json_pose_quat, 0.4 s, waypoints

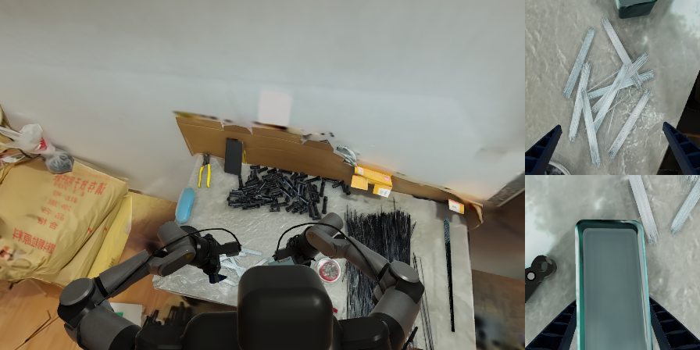R 328 -121 35, -11 33 -94, 94 33 0, 64. L 314 126 119, 7 -40 -91, -99 -17 0, 101. Camera -12 15 1313, 49 -3 -87, -4 -100 2
{"right": {"position": [0.328, -0.121, 0.035], "rotation": [0.145, -0.570, -0.802, -0.104], "gripper": 0.064}, "left": {"position": [0.314, 0.126, 0.119], "rotation": [0.134, 0.747, -0.630, 0.161], "gripper": 0.101}}

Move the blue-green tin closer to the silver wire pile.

{"right": {"position": [0.327, -0.122, 0.026], "rotation": [0.143, -0.564, -0.807, -0.098], "gripper": 0.052}, "left": {"position": [0.320, 0.125, 0.116], "rotation": [0.146, 0.705, -0.677, 0.150]}}
